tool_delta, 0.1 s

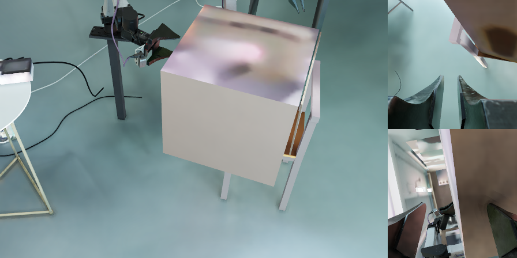R -40 927 1294, 90 18 -40, -12 98 16, 87. L 500 937 1609, 27 45 -85, -90 42 -6, 19. Camera 1802, 3 73 68, 100 -4 0

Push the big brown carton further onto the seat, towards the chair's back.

R490516529497491500500 L500500500500500500501
